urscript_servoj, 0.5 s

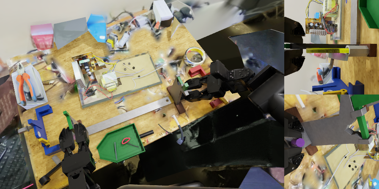R joints -21 -52 33 -86 -22 11 53, 471 -223 43, 26 72 -64, 94 -34 0, 19. L joints 20 50 -33 -140 -142 -6 -66, 373 212 153, 93 17 -34, -18 98 0, 12. Camera 157 24 823, 40 -9 -91, -21 -98 0
servoj([-0.3608, -0.9094, 0.5764, -1.4966, -0.3918, 0.1864, 0.9216]) # right
rq_move(197) # right
servoj([0.3508, 0.8748, -0.5794, -2.4363, -2.4757, -0.1096, -1.1482]) # left
rq_move(217) # left

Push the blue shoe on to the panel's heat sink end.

servoj([-0.3608, -0.9082, 0.5776, -1.4935, -0.3905, 0.1831, 0.9200]) # right
rq_move(142) # right
servoj([0.3508, 0.8748, -0.5794, -2.4360, -2.4757, -0.1096, -1.1473]) # left
rq_move(157) # left
